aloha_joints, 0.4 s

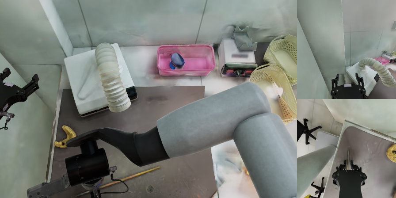R joints 83 -11 -108 -90 76 63 7, 214 168 13, -4 14 -99, 96 27 0, 18. L joints 5 13 -32 -125 -2 48 -47, 465 323 231, 93 -27 -27, -28 -96 -2, 71. Camera 118 16 790, 43 -2 -90, -5 -100 0
[0.084, 0.228, -0.566, -2.178, -0.037, 0.836, -0.818, 1.00, 1.453, -0.189, -1.893, -1.579, 1.319, 1.105, 0.114, 0.26]

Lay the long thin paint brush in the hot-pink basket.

[0.084, 0.228, -0.566, -2.178, -0.037, 0.836, -0.818, 1.00, 1.421, -0.187, -1.887, -1.572, 1.279, 1.118, 0.126, 0.00]
